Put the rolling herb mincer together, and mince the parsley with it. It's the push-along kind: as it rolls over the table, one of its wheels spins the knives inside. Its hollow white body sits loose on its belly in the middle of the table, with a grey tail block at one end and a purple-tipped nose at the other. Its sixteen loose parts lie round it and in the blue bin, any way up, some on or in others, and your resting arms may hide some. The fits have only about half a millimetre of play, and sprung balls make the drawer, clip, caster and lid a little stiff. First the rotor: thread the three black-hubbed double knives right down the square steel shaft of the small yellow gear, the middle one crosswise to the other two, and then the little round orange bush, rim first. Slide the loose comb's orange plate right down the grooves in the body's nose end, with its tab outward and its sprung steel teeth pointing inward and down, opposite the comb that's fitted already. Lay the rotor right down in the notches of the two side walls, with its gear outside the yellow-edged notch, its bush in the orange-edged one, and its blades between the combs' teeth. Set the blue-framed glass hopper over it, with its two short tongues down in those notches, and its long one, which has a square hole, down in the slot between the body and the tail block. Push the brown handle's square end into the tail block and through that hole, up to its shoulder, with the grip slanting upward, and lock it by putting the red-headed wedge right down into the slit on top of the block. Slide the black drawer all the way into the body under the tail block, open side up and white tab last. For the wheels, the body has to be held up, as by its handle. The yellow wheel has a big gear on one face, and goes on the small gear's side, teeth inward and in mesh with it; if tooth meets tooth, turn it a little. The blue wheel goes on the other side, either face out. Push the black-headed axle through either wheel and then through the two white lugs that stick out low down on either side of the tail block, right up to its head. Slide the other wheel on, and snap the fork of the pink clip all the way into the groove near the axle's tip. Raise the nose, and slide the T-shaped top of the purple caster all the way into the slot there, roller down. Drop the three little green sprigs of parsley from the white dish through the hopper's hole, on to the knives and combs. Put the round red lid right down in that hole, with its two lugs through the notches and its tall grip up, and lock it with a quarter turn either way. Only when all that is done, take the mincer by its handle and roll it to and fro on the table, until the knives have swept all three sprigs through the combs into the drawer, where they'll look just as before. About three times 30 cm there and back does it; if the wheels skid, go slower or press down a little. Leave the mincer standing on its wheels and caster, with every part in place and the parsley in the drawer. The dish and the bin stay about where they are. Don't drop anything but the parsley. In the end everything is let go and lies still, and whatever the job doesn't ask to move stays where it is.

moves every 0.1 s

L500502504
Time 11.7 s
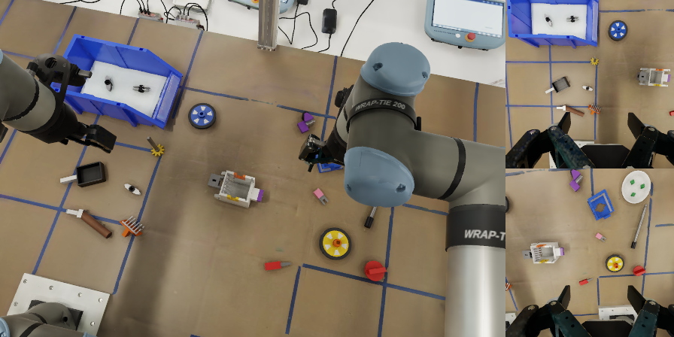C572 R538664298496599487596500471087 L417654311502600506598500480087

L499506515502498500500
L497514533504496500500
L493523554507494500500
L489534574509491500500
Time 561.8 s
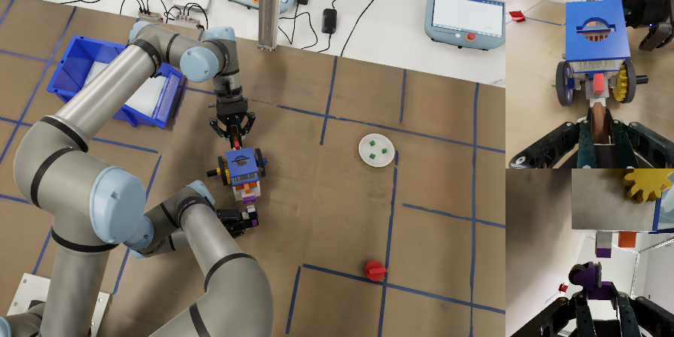C572 R502718285598499521492406533035 L486730341510575435401500484022

R499501505
R500501505
R500501505
R500501505
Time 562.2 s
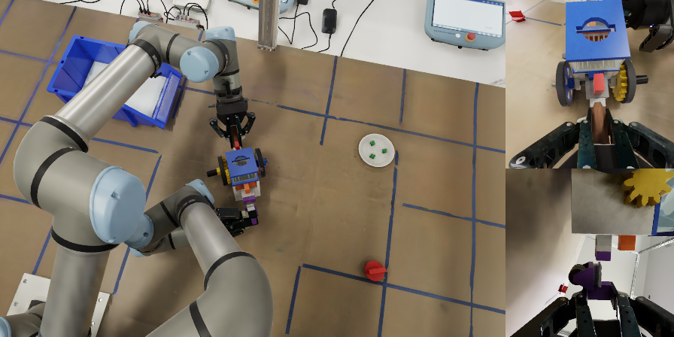C572 R501718286598499521492406533035 L486730341510575435401500484022

R500501504
R500501504
R500501504
R500501504
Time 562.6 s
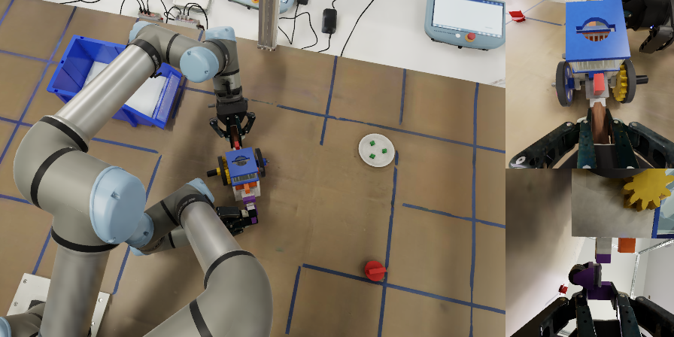C572 R501718287598499521492406533035 L486730341510575435401500484022

R500501504
R499501504
R499501504
R500501503
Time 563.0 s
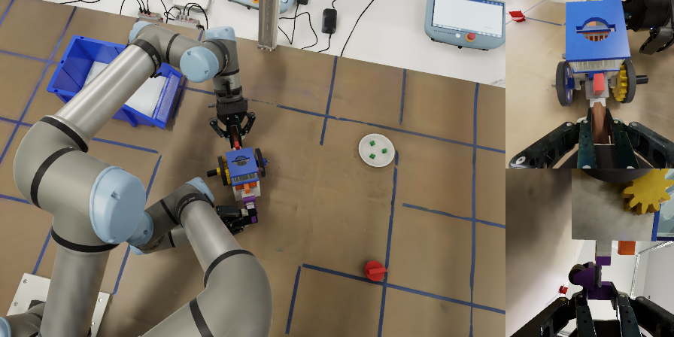C572 R501719287598499521492406533035 L486730341510575435401500484022

R500500502
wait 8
R500500501
hold
R500501501
R500501502
hold
R499501502
R499501502
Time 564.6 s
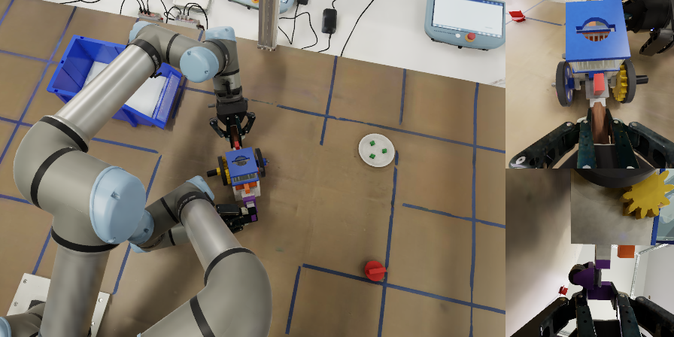C572 R501719288598499520492406533035 L486730341510575435401500484022

R499501502
R499501502
R500501502
hold
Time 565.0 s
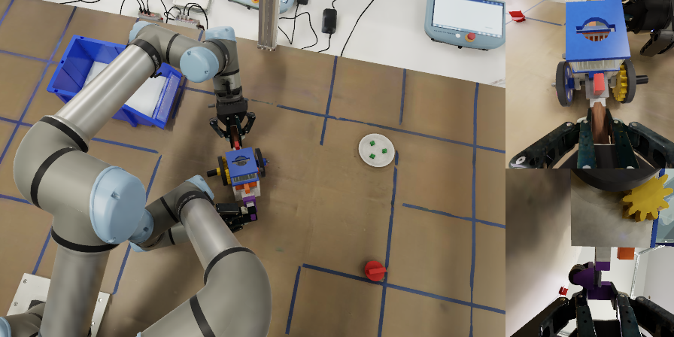C572 R501719289598499521492406533035 L486730341510575435401500484022

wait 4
R499501502
R499501504
R499501505
R499502506
R499502506
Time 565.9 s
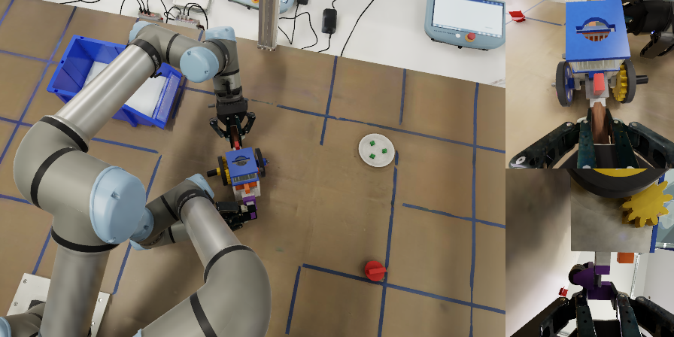C572 R501720290598499520492406533035 L486730341510575435401500484022

R498502506
R498502505501500501490
R498502505
R499502505
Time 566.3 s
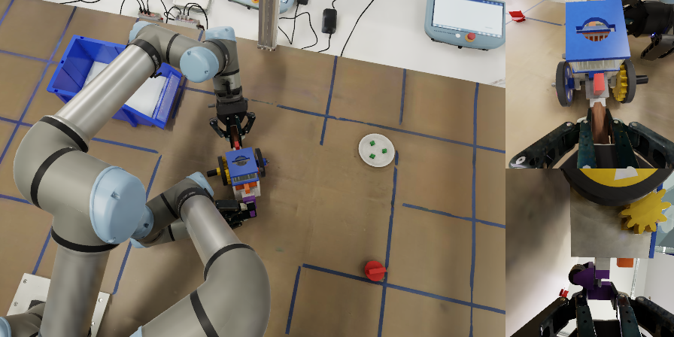C572 R500720291598499520492406532035 L486730341510575435401500484022

R499502505
R499501504
R499501503
R499501503
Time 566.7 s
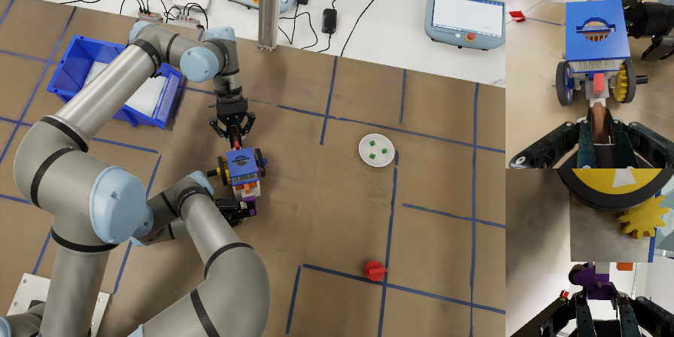C572 R500720292598499520493406532035 L486730341510575435401500484022

R499501503
R499501504
R499501504
R499501503
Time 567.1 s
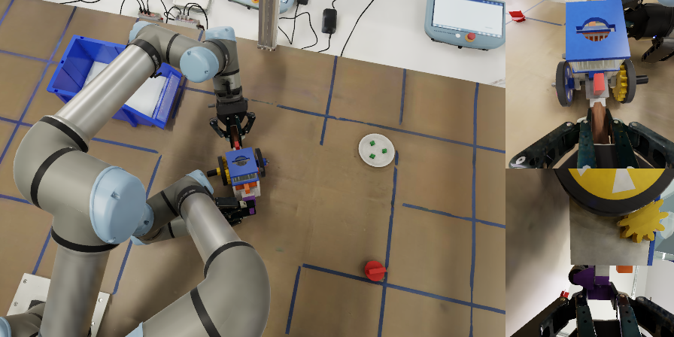C572 R500721293598499520493406532035 L486730341510575435401500484022

R499501503
R499501503
R499501502
R499501503
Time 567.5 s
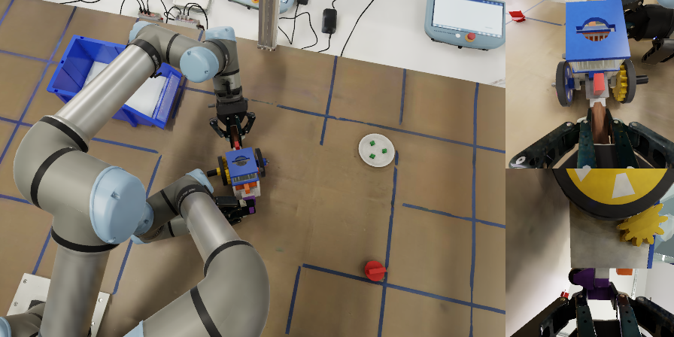C572 R500721294598499520493406532035 L486730341510575435401500484022

R499501503
R500501502
hold
hold
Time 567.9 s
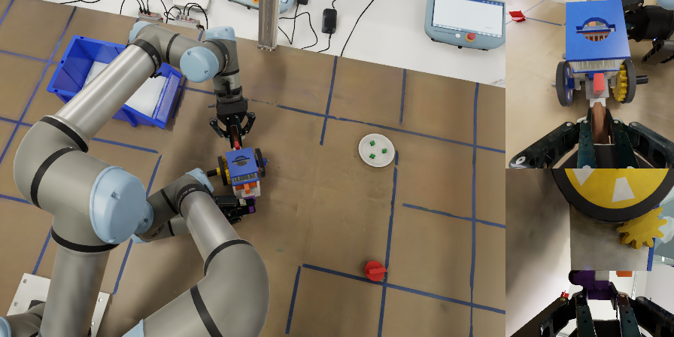C572 R500721295598499520493406532035 L486730341510575435401500484022

hold
hold
R500500500500501500519
R500500500500501500519
R500500500500501500519
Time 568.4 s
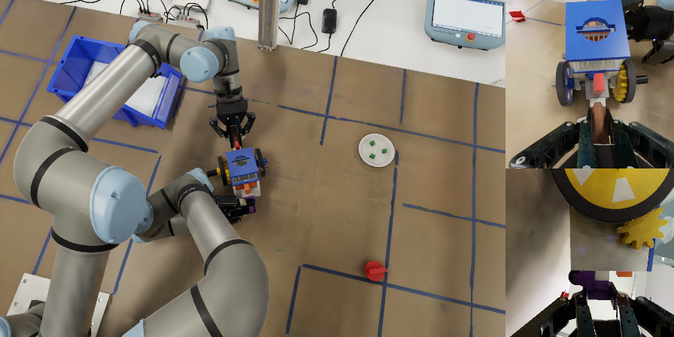C572 R500721295598499520493406532037 L486730341510575435401500484022

R500500500500500500519
R499500500500500500513
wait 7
R502498495
R503496490
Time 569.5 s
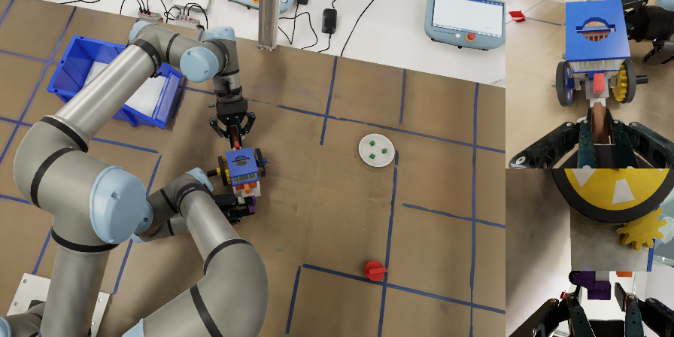C572 R500721294598499520493406532054 L486730341510575435401500484022

R505493485
R506490482
R507489480
R508488480500501502500 L500499499502500500490
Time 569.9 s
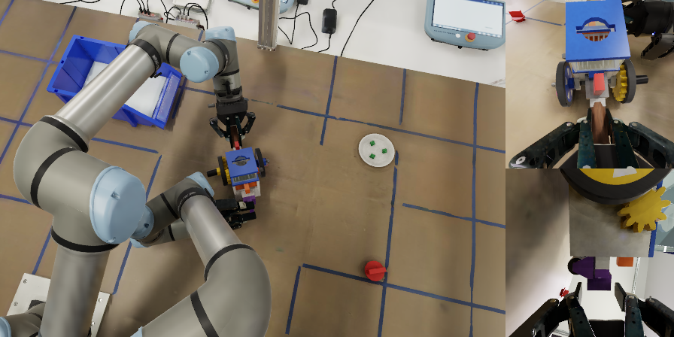C572 R501720291598499520493406532054 L486730341510575435401500484022

R509487481
R510486482 L500498499504500501490
R511485482501501503500 L500497499505500501490
R510487485 L500497500504500501490
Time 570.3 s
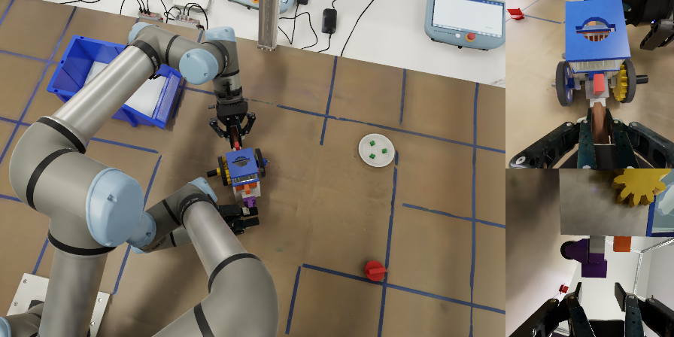C572 R503716286598501519495405532053 L486729341510577437401500484022

R511486487501501503500 L500497500504500501490
R513486488501501504500 L500497500504500501490
R514485489501502504500 L500497500504500501490
R516484489501502505500 L500497500505500501490
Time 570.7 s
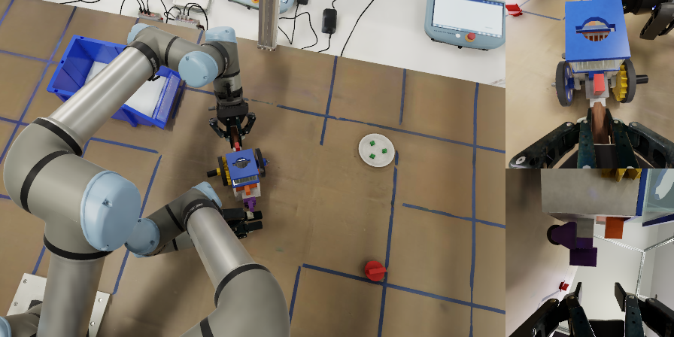C572 R505713283598504519498405532053 L486729341509579440401500484022

R517484489501502505500 L500497500505500501490
R517484490501502505500 L500497500505500501490
R518484491501502506500 L500497500504500501490
R519485493501503507500 L500497499504500501490
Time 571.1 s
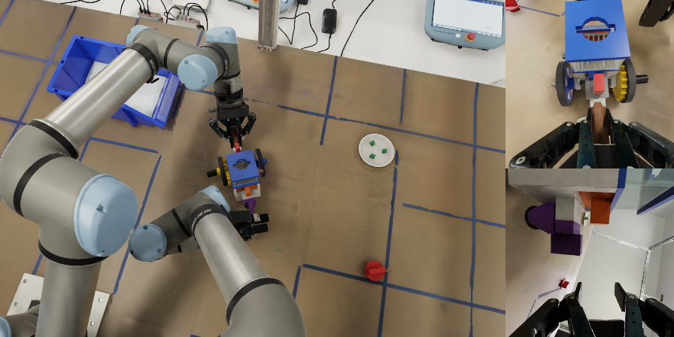C572 R509710281598508517502405531053 L486728341509582443401499484022

R520485494502503507500 L500498499504500501490
R520485495502503508500 L500497499504500501490
R521485496502503508500 L500497500504500501490
R521485496502503508500 L500497500504500501490
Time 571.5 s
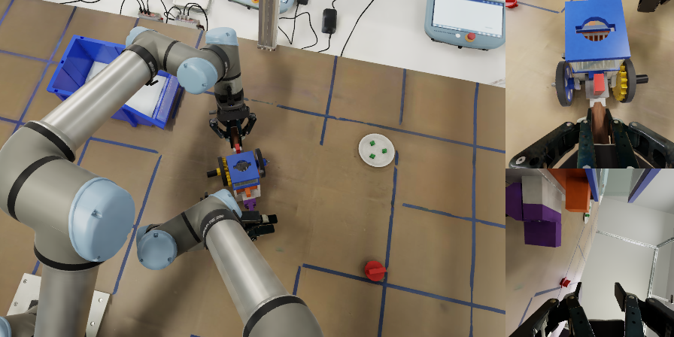C572 R514706280598514515509405530053 L486728341508584446401499484022

R520486497502503507500 L500498500504500501490
R521487498502503508500 L500498500504500501490
R522488500502503508500 L500497499504500501490
R522489501502504509500 L500497499504500501490
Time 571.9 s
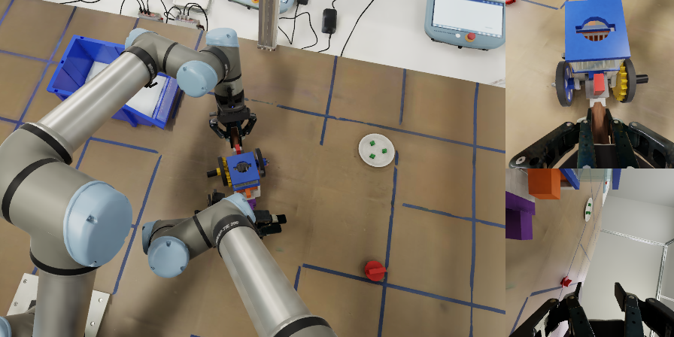C572 R518703279597520513516405528053 L486727341507586449401499484022

R523489502502504509500 L500497499504500501490
R523489502502504509500 L500497499504500501490
R522490502501504509500 L500497499504500501490
R522491503501504509500 L500498500504500501490
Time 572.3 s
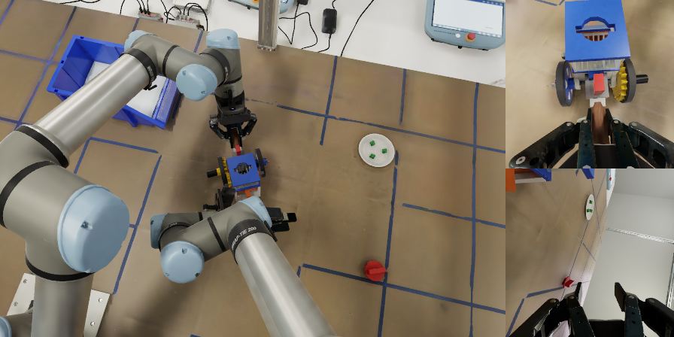C572 R524701280596527510524406526053 L486727340507588452401499484022

R522492504502504510500 L500498500504500501490
R523492506502504510500 L500498500503500501490
R523493506502504510500 L500498500503500501490
R523493507502504510500 L500498499503500501490
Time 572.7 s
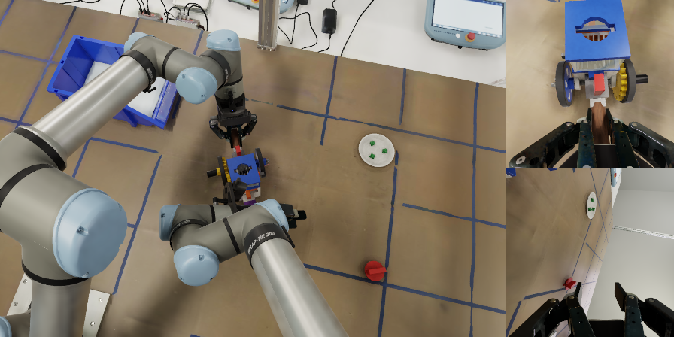C572 R529699281593535507532408524053 L486726340506589455401498484022

R521494506502503509500 L500498499503500500490
R521495507502503509500 L500498499
R521495508502503509500 L500498499503500500490
R522496509502504510500
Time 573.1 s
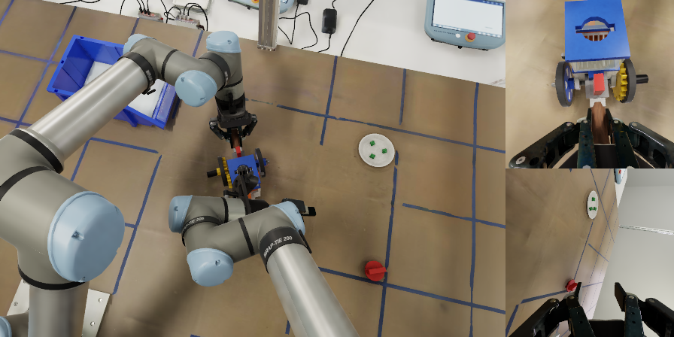C572 R533698283591542505540411522053 L486726340506590457401499483022

R522496510502504510500 L500498500502500501490
R523497510502504510500 L500498500502500501490
R520497509502504509500
R520498510502504509480
